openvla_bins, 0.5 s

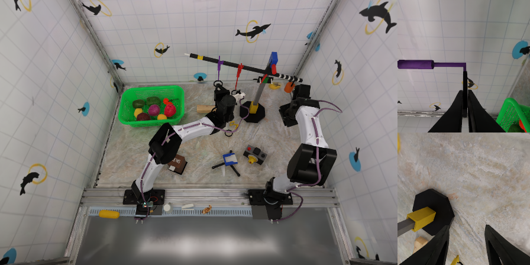R 426 -73 920, 15 10 98, 30 94 -14, 36. L 95 -225 903, -16 -86 49, 6 49 87, 3. Camera 945, -4 -50 -87

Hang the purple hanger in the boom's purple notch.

128 128 128 128 128 128 96 129 132 134 128 126 128 0
